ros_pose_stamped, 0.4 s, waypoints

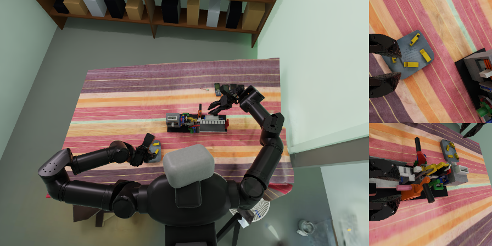R 502 -177 131, -13 72 -68, 96 -6 -26, 28. L 233 216 143, 21 -13 -97, -51 -86 1, 29. Camera 66 0 1286, 30 0 -96, -5 -100 -2
right_pose: {position: {x: 0.5019, y: -0.1775, z: 0.1308}, orientation: {x: -0.703, y: -0.590, z: -0.196, w: 0.346}}
right_gripper: {position: 0.0283}
left_pose: {position: {x: 0.2332, y: 0.2162, z: 0.1431}, orientation: {x: 0.957, y: -0.260, z: 0.120, w: 0.037}}
left_gripper: {position: 0.0290}

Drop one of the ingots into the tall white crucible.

right_pose: {position: {x: 0.5020, y: -0.1775, z: 0.1308}, orientation: {x: -0.703, y: -0.590, z: -0.196, w: 0.346}}
right_gripper: {position: 0.0290}
left_pose: {position: {x: 0.2423, y: 0.2109, z: 0.0758}, orientation: {x: 0.956, y: -0.264, z: 0.122, w: 0.030}}
left_gripper: {position: 0.0302}
